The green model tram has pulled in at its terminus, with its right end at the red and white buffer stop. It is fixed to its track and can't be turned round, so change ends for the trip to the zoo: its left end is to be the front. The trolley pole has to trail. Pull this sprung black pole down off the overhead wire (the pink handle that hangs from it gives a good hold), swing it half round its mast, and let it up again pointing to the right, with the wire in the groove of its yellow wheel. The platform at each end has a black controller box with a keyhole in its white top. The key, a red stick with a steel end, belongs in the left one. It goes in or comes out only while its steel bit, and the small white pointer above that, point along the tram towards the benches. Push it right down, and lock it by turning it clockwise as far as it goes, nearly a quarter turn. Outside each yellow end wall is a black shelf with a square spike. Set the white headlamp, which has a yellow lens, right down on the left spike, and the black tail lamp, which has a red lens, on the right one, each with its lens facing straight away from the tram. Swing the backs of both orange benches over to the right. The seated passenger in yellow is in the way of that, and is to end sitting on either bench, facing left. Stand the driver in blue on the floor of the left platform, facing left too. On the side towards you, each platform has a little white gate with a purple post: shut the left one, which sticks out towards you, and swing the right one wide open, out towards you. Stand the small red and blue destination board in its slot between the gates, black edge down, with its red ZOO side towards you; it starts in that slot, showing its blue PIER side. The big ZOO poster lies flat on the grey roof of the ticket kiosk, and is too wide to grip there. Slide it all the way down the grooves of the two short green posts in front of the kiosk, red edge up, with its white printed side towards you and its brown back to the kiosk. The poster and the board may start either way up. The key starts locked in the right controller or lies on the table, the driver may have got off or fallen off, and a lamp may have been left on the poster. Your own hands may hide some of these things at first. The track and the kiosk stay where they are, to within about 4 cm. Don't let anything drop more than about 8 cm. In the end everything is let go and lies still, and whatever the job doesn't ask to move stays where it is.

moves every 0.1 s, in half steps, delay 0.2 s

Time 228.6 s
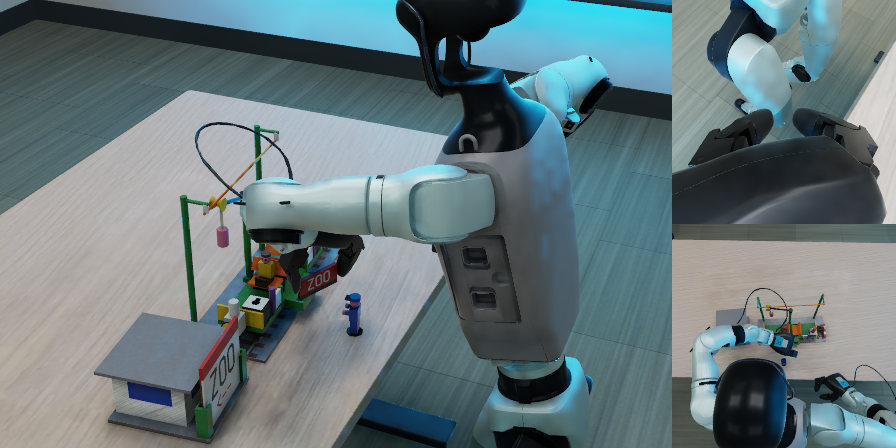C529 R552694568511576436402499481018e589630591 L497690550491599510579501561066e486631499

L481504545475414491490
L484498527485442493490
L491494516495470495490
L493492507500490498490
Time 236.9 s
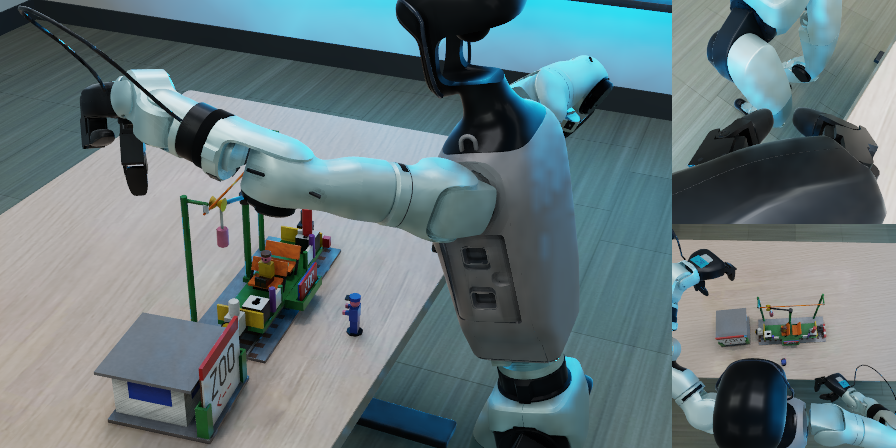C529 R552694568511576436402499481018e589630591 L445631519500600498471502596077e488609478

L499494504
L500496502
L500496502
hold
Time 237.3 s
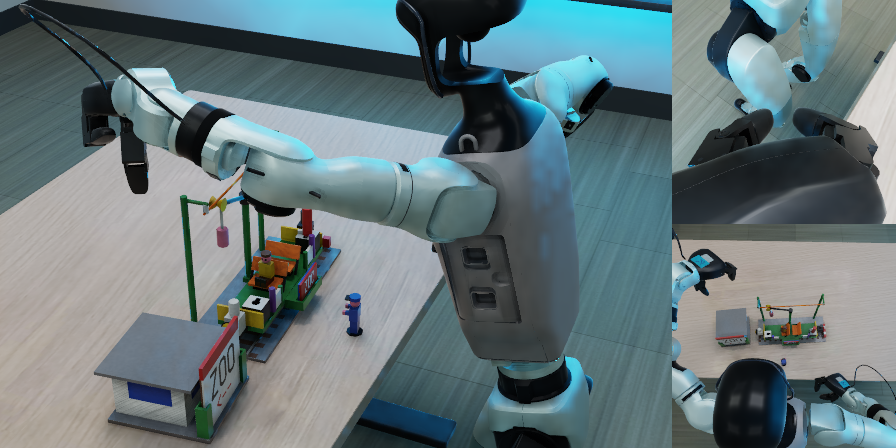C529 R552694568511576436402499481018e589630591 L445630519500600499471501596077e488609478

hold
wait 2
R453500509516484509500
R407500516535468519500
R375494522550464524500
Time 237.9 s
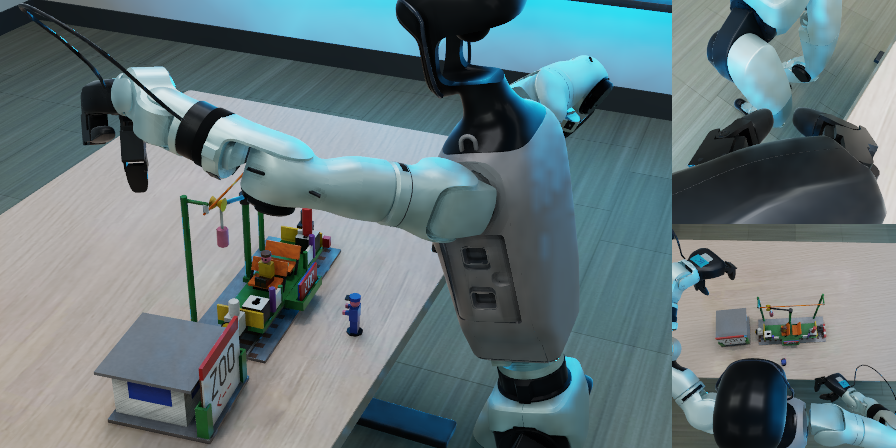C529 R552694568512576436402499481018e588631591 L445630519500600500471500596077e488608478

R375492526557468522500
R375482532558480518506
R375474534560490516506
R382464538557504511508
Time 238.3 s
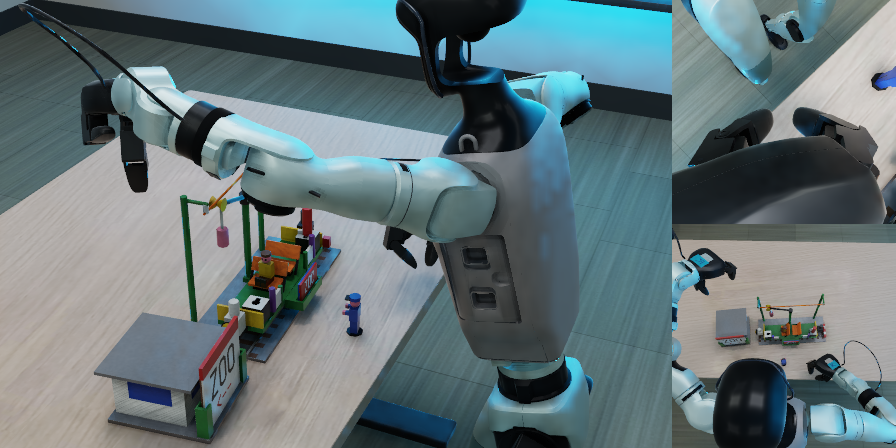C529 R531693571511592461408494461018e582637593 L445630519500600500471500596077e488608479

R382456540557514511507
R392446542549528512507
R398440543542536513506
R425446540531536510506
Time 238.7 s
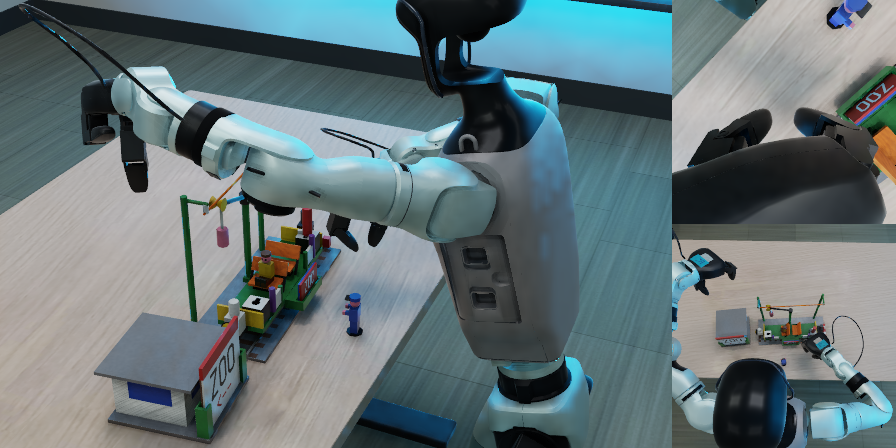C529 R510688576504600492408501460020e571644594 L445630519500600500471500596077e488608479

R444456534523532509506
R465468532515526505505
R469470524513522507505
R473468525511520508505
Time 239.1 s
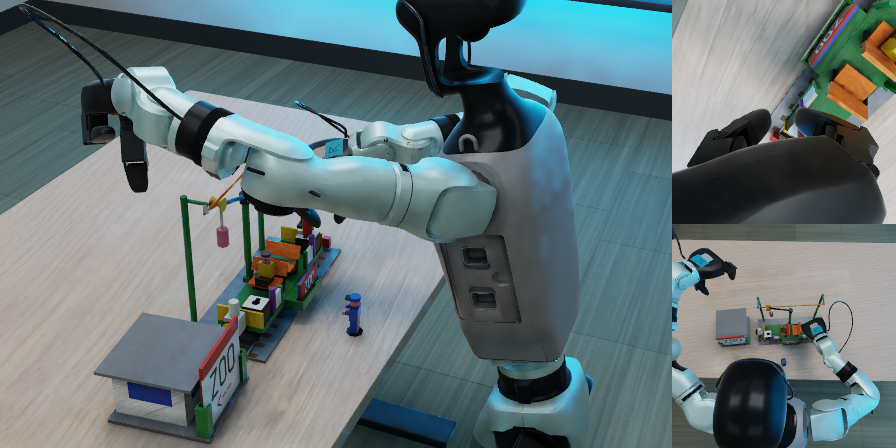C529 R498681581501600508403503478022e562648593 L445630519500600500471500596077e488608479

R471468523510520510505
R471466523508522510505
R471466523508522510505
R478472518507516507505
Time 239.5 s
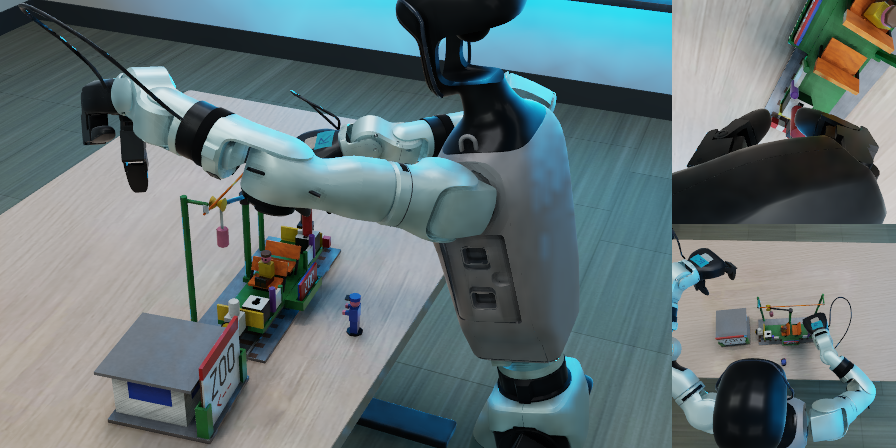C529 R495679583502599512401503488022e558649592 L445630519500600500471500596077e488608479

R485480513507508507505
R490484508505504505500
R489482506505502507500
R489484504503502507500
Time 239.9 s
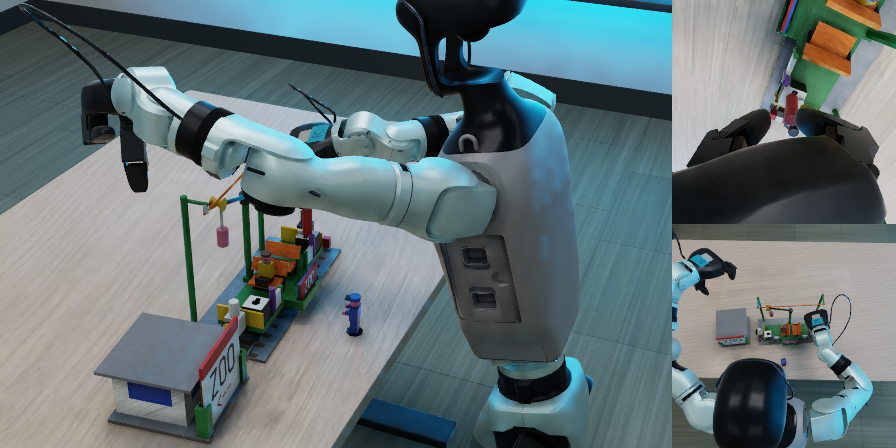C529 R493677586502599515400503497022e555649591 L445630519500600500471500596077e488608479

R489482504503500507500
R491486504503500507500
R493490503
R498492502
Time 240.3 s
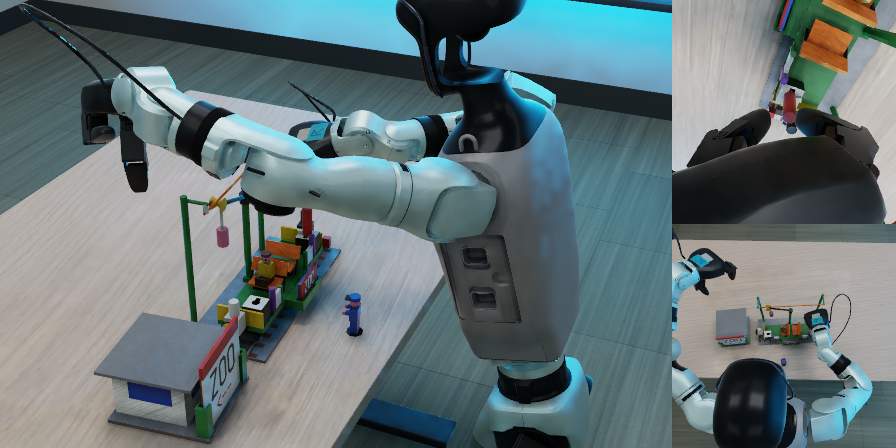C529 R492676586501599516400502497022e555649591 L445630519500600500471500596077e488608479

R498496500
hold
hold
hold
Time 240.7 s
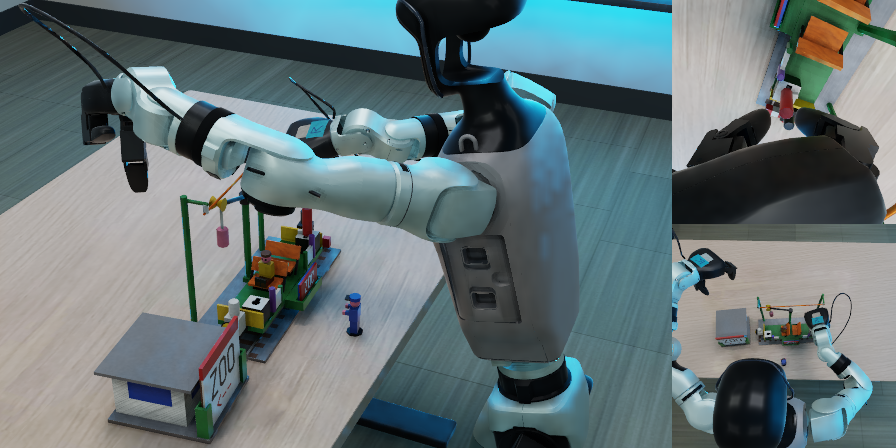C529 R491675586499599517400500497022e555649591 L445630519500600500471500596077e488608479

R499518504
R499532506
R503534507
R505536503
R504534503
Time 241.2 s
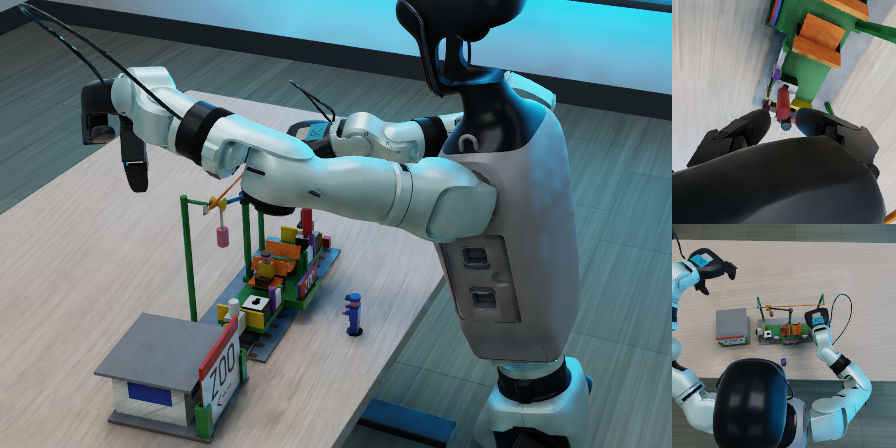C529 R491676587497599517400498498022e555650591 L445630519500600500471500596077e488608479

R504536501
R504528501
R506526499
R504524499
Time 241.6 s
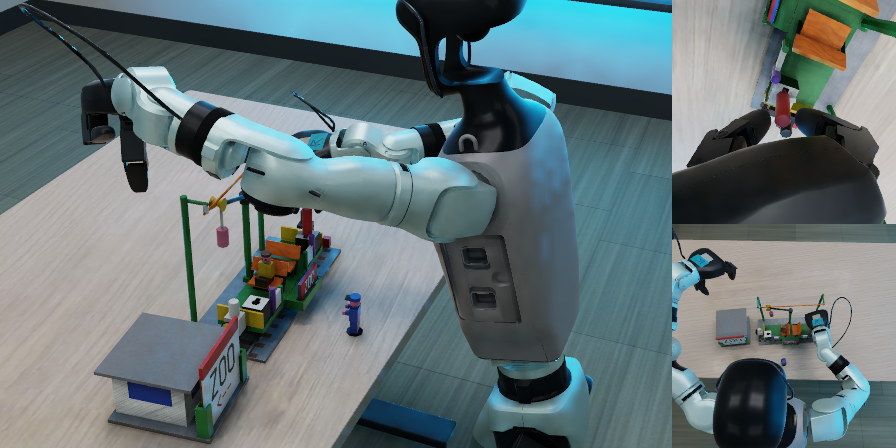C529 R490681588497598517400498498022e555651590 L445630519500600500471500596077e488608479

R504528499
R504528499
R506526499
R507520497
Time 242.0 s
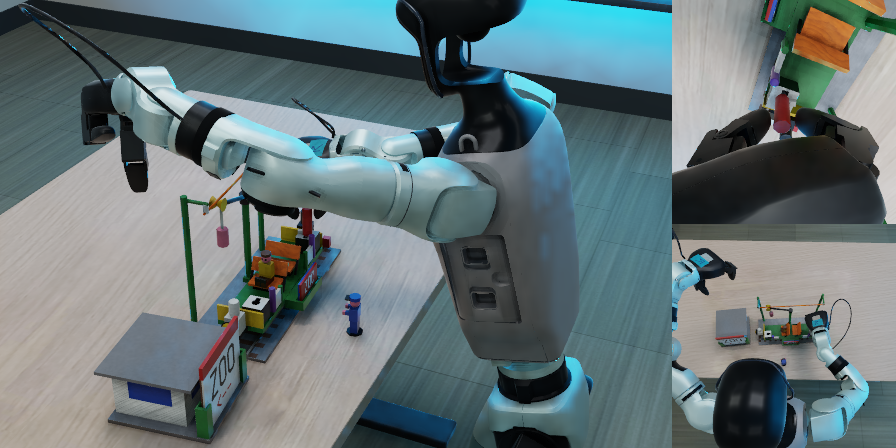C529 R490683588497598517400498498022e555652589 L445630519500600500471500596077e488608479

R507514497
R507512495
R507510495
R505510495
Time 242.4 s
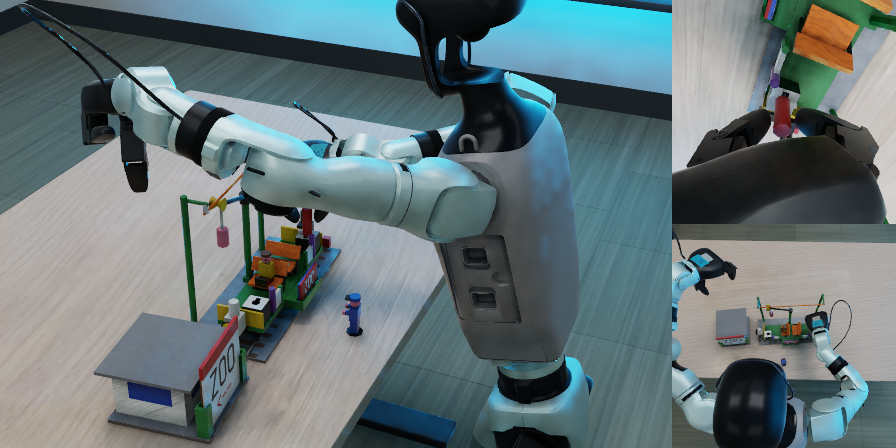C529 R490685589497598518400498498022e555653589 L445630519500600500471500596077e488608479

R505510495
R505508497
R504506499
R502502498
hold
R500500500498500500476
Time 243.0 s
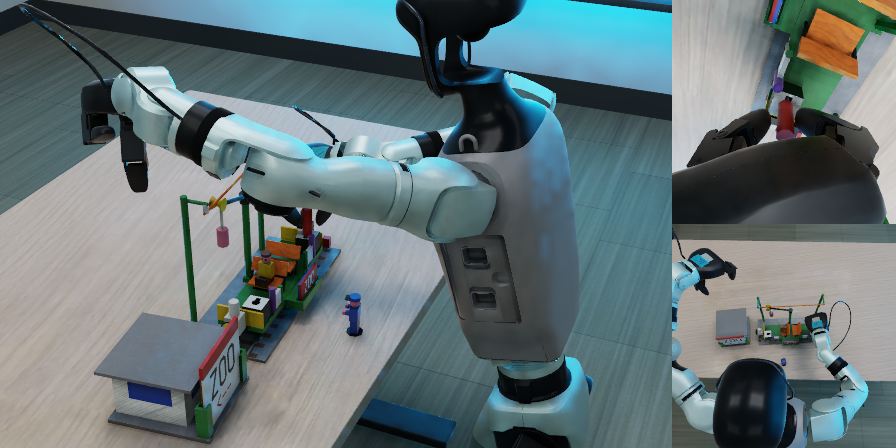C529 R491686588499599517400499497022e556653589 L445630519500600500471500596077e488608479

R500500500498500500476
R500500502500500500483
R500498502500500500489
R500500502500500500489
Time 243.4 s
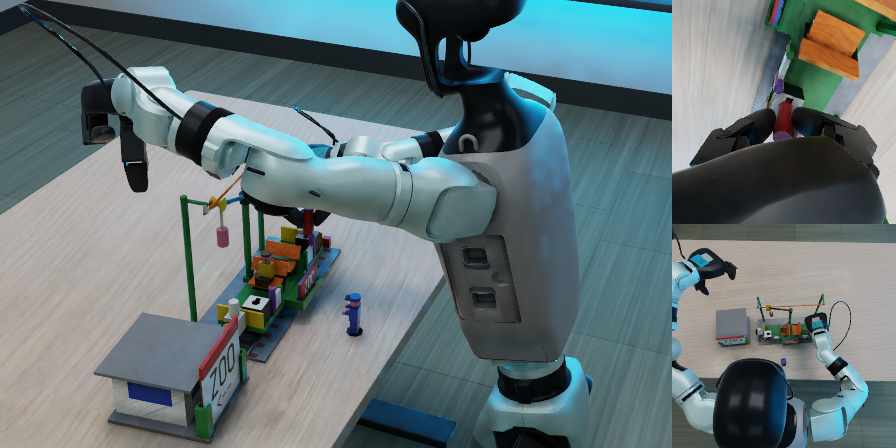C529 R491687588499599516400499497013e556653589 L445630519500600500471500596077e488608479

R500500502500500500489
hold
hold
hold
